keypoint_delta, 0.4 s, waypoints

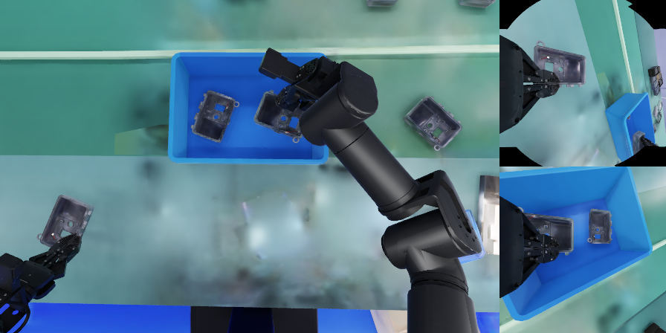R 66 777 244, -32 94 12, 37 1 93, 4. L -484 777 -136, 22 80 56, 93 0 -37, 4. Camera 881, -3 100 7, 100 3 0

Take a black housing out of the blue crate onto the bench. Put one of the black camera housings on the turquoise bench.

R498445475501501502496500494 L566446525527499478540499484
